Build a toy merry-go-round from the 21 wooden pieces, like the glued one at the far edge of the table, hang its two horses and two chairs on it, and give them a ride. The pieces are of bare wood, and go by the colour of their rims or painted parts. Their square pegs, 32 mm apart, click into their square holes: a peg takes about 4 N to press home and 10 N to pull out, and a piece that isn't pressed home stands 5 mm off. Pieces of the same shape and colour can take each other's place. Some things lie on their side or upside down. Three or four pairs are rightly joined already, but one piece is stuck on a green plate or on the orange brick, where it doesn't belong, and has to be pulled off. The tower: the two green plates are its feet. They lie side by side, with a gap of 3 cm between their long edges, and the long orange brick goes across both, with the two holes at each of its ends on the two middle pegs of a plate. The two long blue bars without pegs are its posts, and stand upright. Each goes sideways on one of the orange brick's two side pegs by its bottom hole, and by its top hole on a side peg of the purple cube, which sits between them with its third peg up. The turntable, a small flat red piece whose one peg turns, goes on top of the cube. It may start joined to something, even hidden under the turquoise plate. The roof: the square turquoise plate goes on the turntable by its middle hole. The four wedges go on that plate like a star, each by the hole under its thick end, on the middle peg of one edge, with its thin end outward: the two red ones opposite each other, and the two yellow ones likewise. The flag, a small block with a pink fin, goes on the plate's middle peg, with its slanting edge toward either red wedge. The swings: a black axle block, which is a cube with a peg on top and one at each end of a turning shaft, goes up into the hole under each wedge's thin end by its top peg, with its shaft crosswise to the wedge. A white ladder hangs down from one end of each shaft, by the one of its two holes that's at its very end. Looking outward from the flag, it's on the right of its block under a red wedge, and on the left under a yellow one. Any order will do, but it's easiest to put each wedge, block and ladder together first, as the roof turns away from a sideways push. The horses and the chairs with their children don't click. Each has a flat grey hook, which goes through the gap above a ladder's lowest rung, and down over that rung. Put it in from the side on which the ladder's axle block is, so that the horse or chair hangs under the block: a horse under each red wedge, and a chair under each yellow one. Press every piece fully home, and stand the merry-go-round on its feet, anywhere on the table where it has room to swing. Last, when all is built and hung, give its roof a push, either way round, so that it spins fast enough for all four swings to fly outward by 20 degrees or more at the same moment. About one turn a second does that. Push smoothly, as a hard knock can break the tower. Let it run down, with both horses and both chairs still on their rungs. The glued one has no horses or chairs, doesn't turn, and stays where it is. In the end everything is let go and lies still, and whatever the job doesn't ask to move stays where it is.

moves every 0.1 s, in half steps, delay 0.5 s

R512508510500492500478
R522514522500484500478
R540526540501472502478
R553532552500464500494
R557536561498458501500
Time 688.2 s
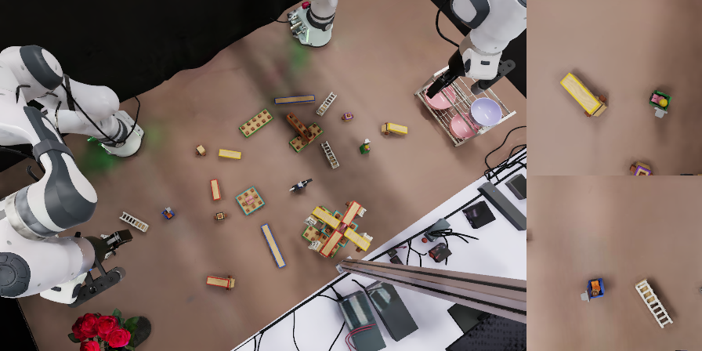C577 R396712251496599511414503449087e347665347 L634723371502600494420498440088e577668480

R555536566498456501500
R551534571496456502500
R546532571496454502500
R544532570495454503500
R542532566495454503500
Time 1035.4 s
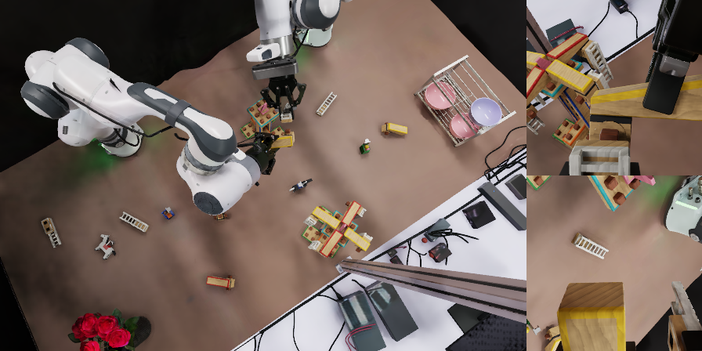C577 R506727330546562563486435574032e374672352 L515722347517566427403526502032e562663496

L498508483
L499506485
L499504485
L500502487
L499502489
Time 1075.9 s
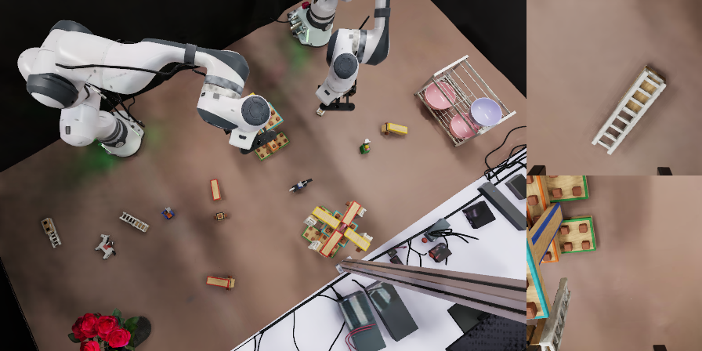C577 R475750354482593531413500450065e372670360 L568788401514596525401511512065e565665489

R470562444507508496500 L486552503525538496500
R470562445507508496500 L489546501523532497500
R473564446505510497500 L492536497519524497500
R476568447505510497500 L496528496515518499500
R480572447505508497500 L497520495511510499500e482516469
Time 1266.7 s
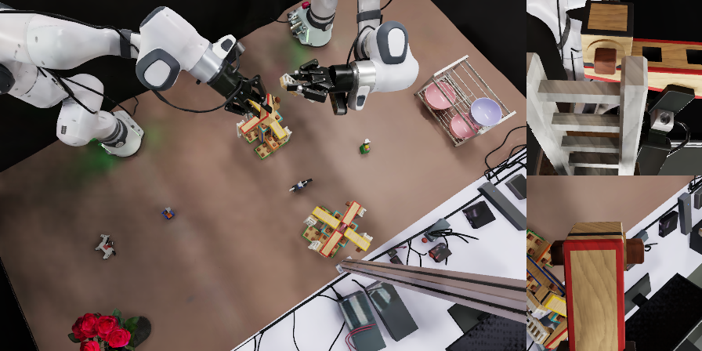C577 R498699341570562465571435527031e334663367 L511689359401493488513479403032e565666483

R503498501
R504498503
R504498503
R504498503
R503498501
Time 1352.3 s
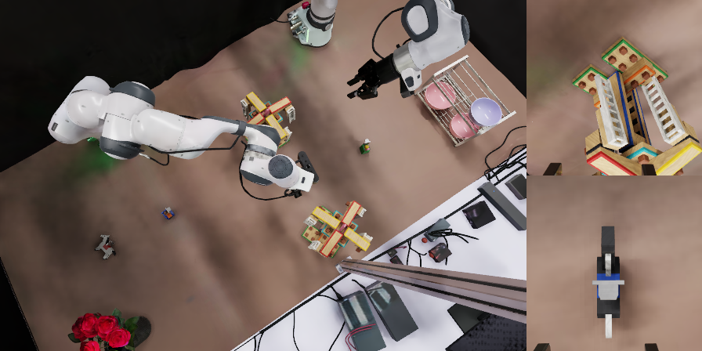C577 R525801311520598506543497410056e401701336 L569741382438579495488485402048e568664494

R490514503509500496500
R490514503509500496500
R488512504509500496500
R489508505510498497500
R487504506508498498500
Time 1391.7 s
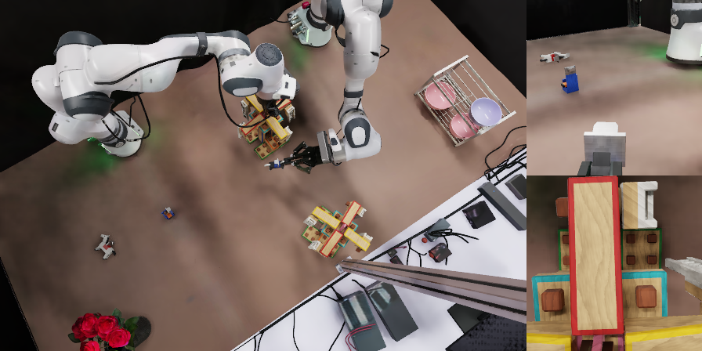C577 R499767373500600501561501421006e382677355 L517794333404526488489505599012e569703436

R498500501497454499494
R498500501497454499494
R500500500497452499494
R499500498496452500494
R501500497495452498494
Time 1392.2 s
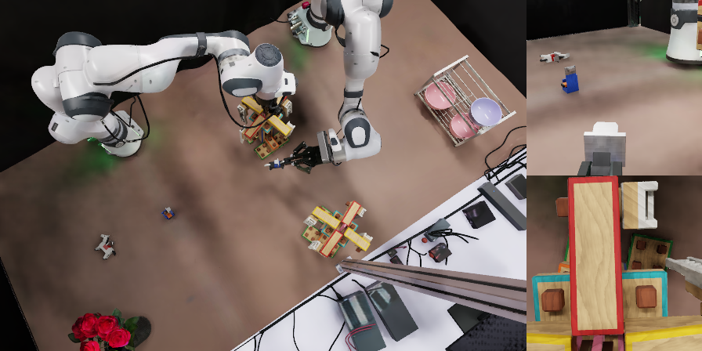C577 R499767374500600502578501437006e382676355 L517794333404526488489505599012e569703436

R502500495495452498494
R502500495495452498494
R503500492495452498494
R504500491493456499494
R504500491492458497494
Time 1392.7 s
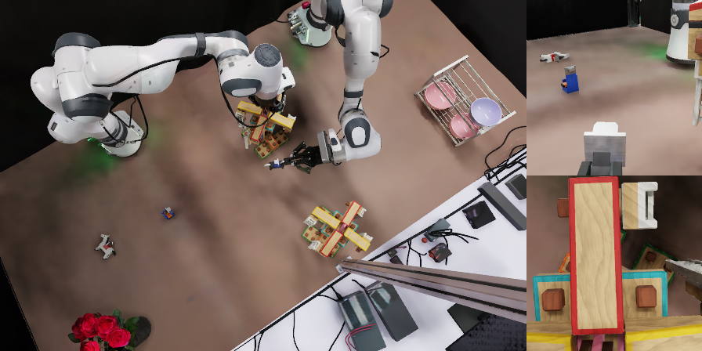C577 R498767374500600503593501463006e382676354 L517794333404526488489505599012e569703436

R506500490492464497494
R506500490493468499494
R506500490493476499494
R508500489493482499494
R508500489493490499494
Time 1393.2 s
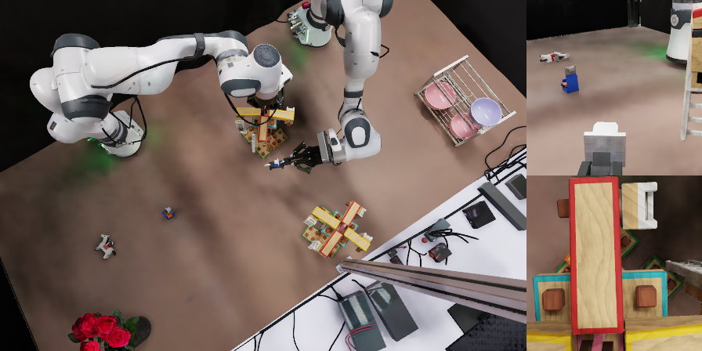C577 R497767375500600504600501492006e381676353 L517794333404526488489505599012e569703436

R506500490493494499494
R506500490493496499494 L500512509
R506500490493496499494 L500524518
R506500490493498499494 L501536529
R504500491 L502544535
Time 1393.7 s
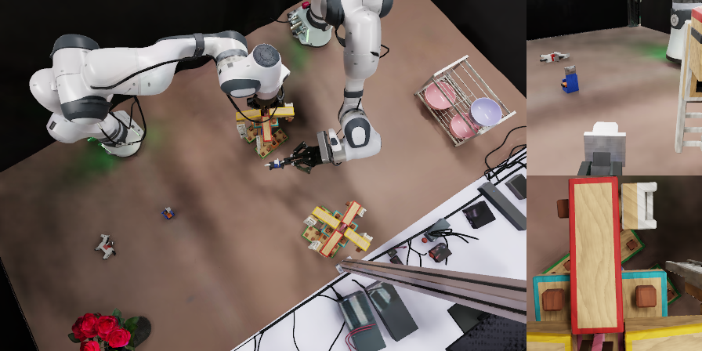C577 R497767375500600504600500508006e381676353 L517794333404526488489505599012e569703436

R504500491 L503542537
R504500494 L502534530
R504500494 L502526526
L502520521
L501518520
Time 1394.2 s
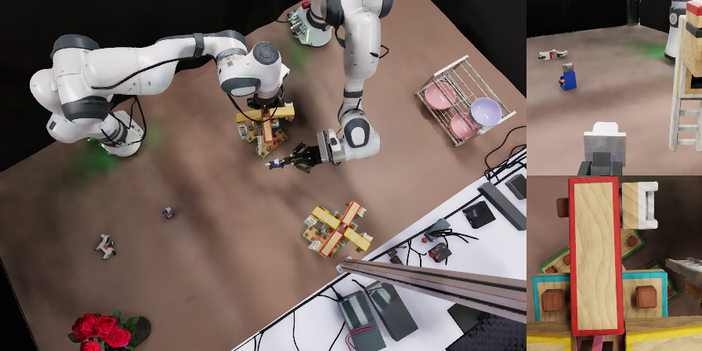C577 R498767375500600502599500511006e381676353 L517796334404526488489504599012e569704436

L500518518
L500520518
L502520517
L503516514
L501512511
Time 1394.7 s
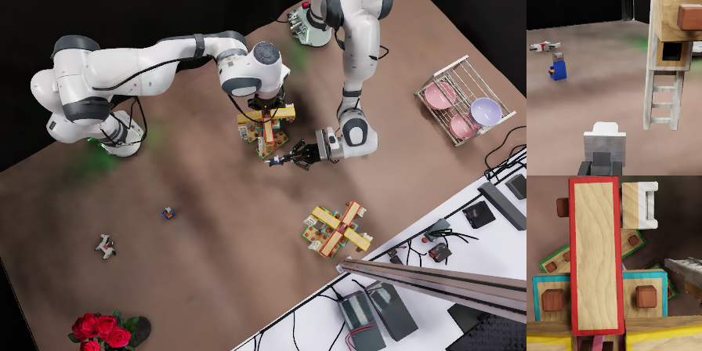C577 R498767374501600501599499511006e382677353 L517802338404526489489503599012e569704435

L502508508
L501506506496496500490
L503504505496496500490
L502504504496496500490
L500500504
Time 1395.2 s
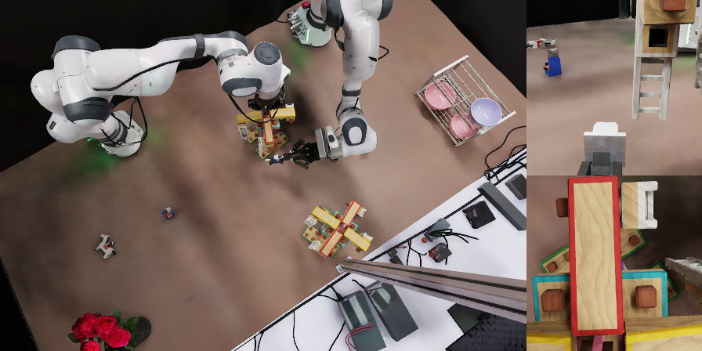C577 R498767373500600501599500510006e382677352 L517804341404526489490503599012e569705435

L499496503
L500492500
L499490498
L499490498
L500492500
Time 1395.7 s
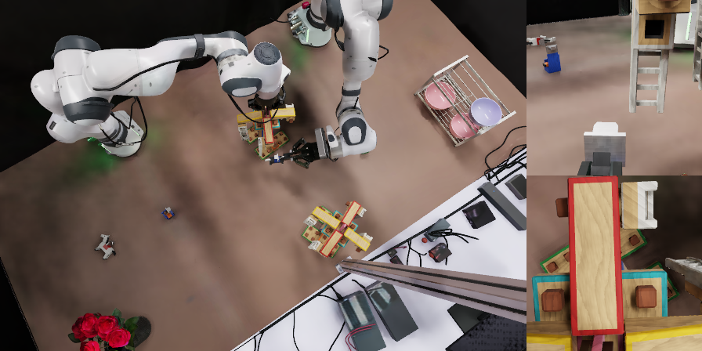C577 R498767373500600501599500510006e382677352 L517806341404527489490503599012e569704435

L498494501
hold
hold
hold
hold
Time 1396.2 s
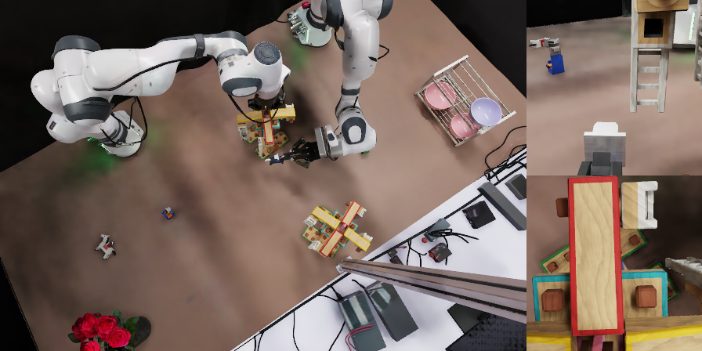C577 R498767373500600501599500511006e382677352 L517805341404526487488505599012e569704436

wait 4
L501502506
L498502514
L495502525
L491500536
L489498541500498500490
L488496544
L482496536
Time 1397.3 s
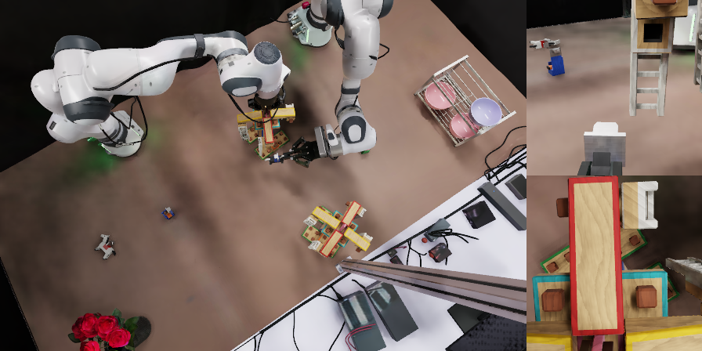C577 R498767374500600500599500511006e382677353 L517805342404526487488504599012e569703436

L476496528502498499490
L468496516
L466496508
L470498504
L474500502
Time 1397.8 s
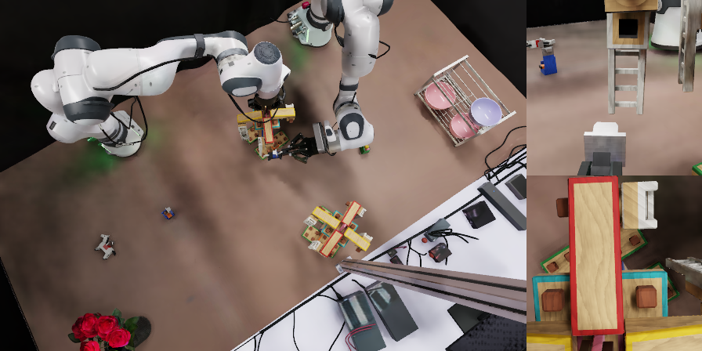C577 R498767374500600500599500511006e382677353 L515806347404526487487503599012e568701437

L476500501
L480500501
L480498501
L480498501
L482498500
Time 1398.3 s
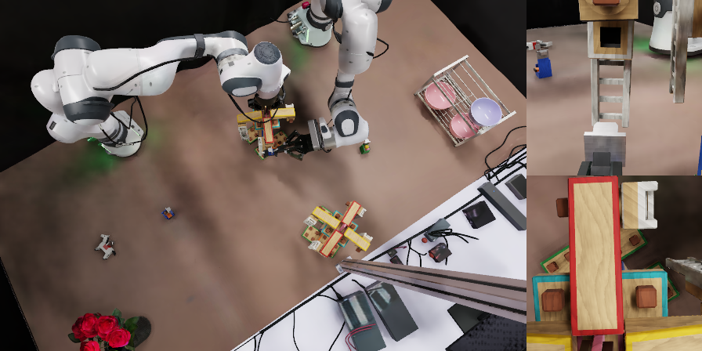C577 R498767374500600500599500511006e382677353 L511806349404525486486502599012e567699439

L482500500
L487500500
L488500499
L491498500
L493498499
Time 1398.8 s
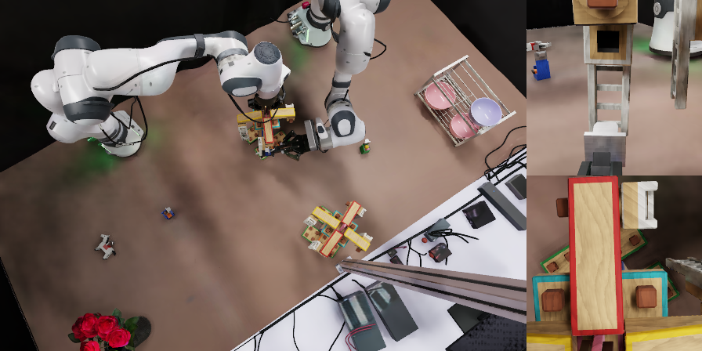C577 R498767373500600500599500511006e382677353 L507806349404525486486502599012e566699439

L494498501
L494498501
L494498501
L494500501
L496500500
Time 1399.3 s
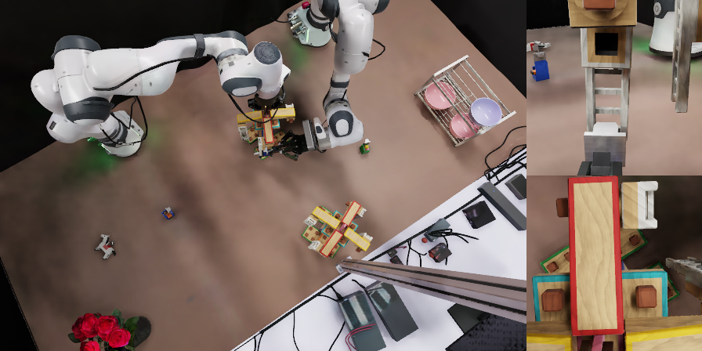C577 R498767373500600500599500511006e382677353 L505806349404525486486502599012e565699439

hold
hold
L505500502
L505500502
hold
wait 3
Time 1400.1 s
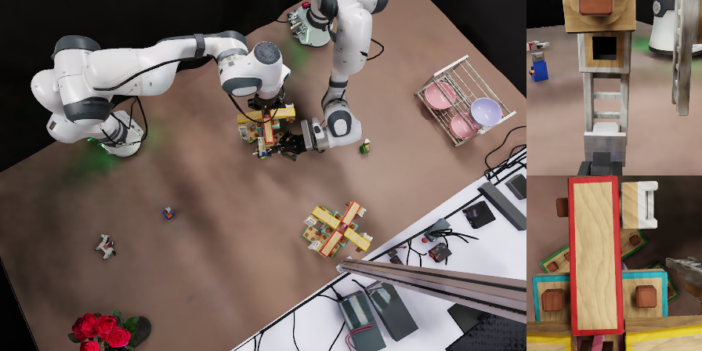C577 R498767373500600500599500510006e382677353 L504806349404526486487503599012e564699439

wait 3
L498500501
L497500499499500498490
L496500500
L495500498
L495500498
L495502498
L495502498
L496504497
L496504497
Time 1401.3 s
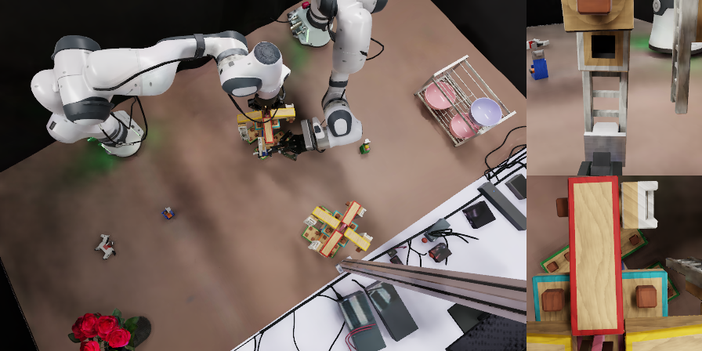C577 R498767373500600500599500510006e382677353 L504806349405526486487503599012e564698439

L496504497
L494504496
L494504496
L494504496
L496506496
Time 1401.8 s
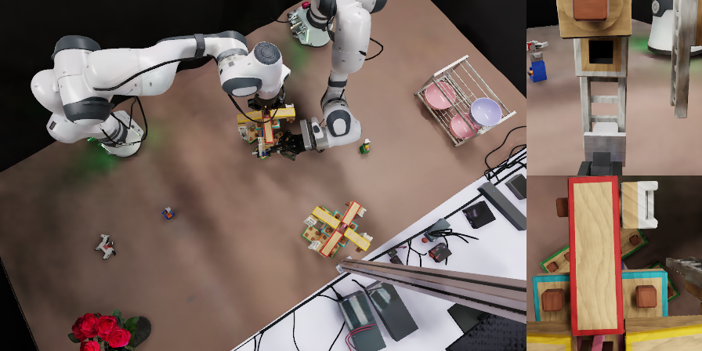C577 R498767373500600501599500510006e382677353 L503805349404526487487503599012e564698439

L496506496
L496506496
L496504497
hold
hold
hold
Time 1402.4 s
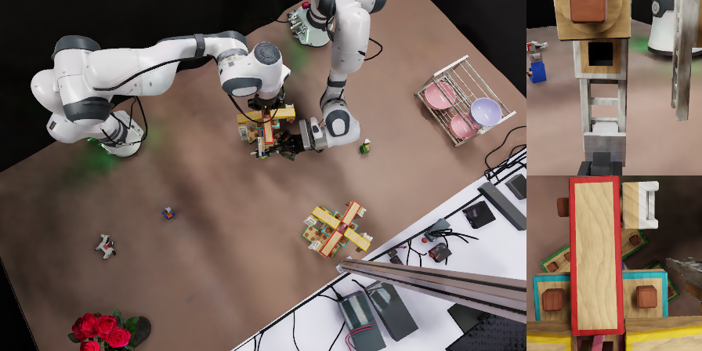C577 R498767373500600501599500510006e382677353 L502805349404526486487503599012e563698439

hold
hold
L499498498
L495498498
L492498497
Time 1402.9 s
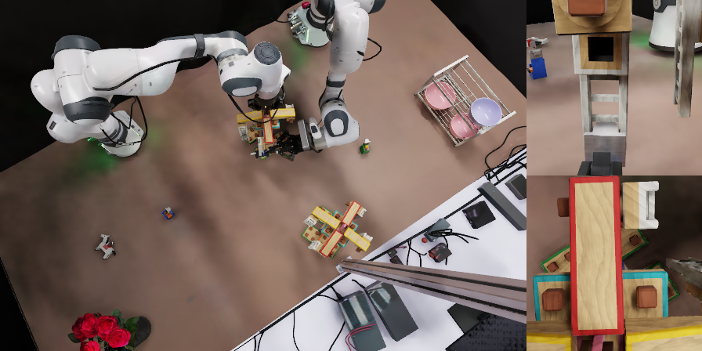C577 R498767373500600501599500510006e382677353 L502806349405528486487503599012e562698439

L492498497
L492498497
L494500496
L496500497
L496500497
L496500497
L496502497
L496504497
L496506497
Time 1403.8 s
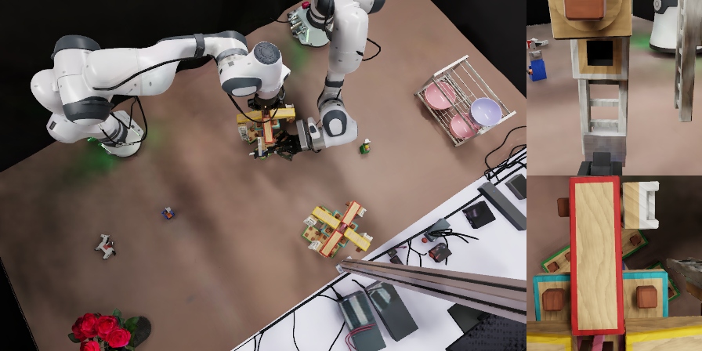C577 R498767373500600500599500510006e382677353 L500806349405527486486503599012e562698439

L498510496
L499512498
L499514498
L499516498
L499516498
L497516499
L497516499
L497514499
L498514496
L498510496
L497504495
L499500494
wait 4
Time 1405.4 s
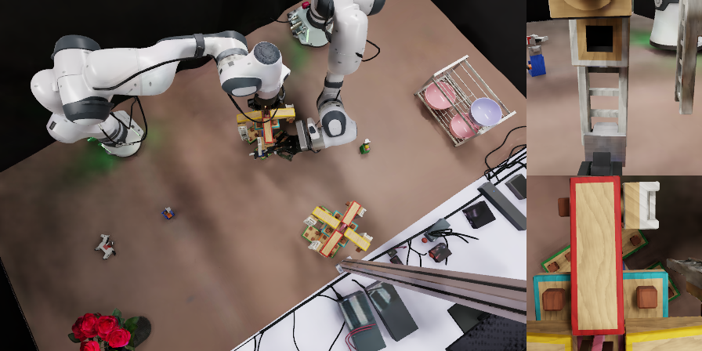C577 R498767373500600500599500510006e382677353 L500808349405527486486503599012e562699438

hold
hold
hold
hold
hold
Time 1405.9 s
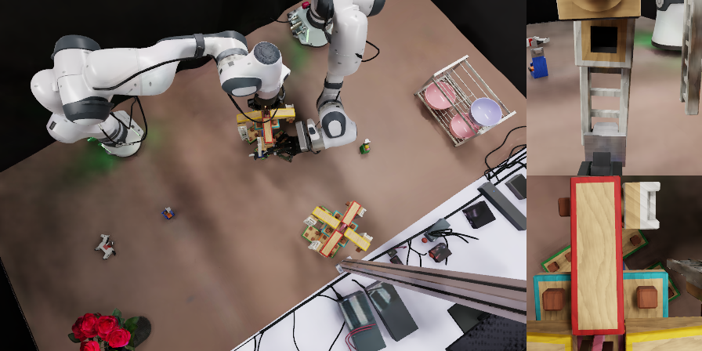C577 R498767373500600501599500510006e382677353 L500808348405527486486504599012e562700438

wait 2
L501500502500500500519
L501500502500500500519
L501500502500500500519
L501500502500500500509
L500496500
L500494500
L502494499
L500494500
L500494500
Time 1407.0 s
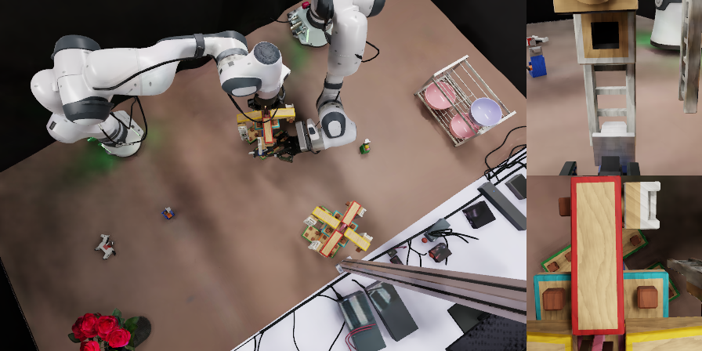C577 R498767373500600501599500511006e382677353 L500809348405527486486503599031e562700438

L500494500
L500494500
L500494500
L501494502
L515492504
L528490506
L545486509
L561484514
L566484521
L566486525
L565486528
L562486530
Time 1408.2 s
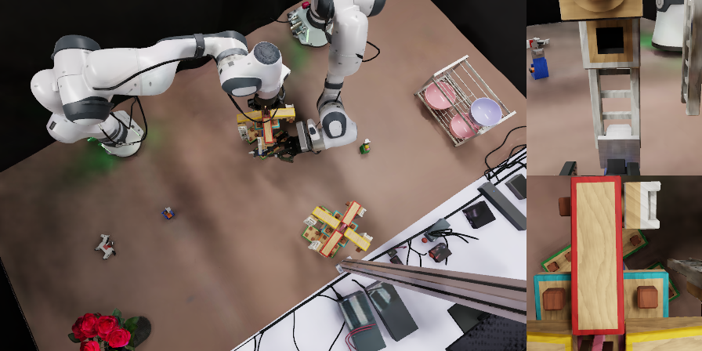C577 R498767374500600501599500511006e382677353 L501807347405527485486504599031e563700438

L556488528
L549488527
L539492525
L532496524
L534484523504502496537
